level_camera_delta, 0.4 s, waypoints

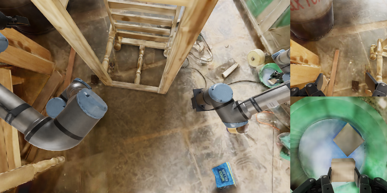R 1038 1194 375, 0 100 0, 72 0 -69, 47. L -595 624 474, -3 88 48, 99 -2 10, 88. Camera 1229, -1 98 20, 100 1 0

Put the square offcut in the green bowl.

R500504500500500501511
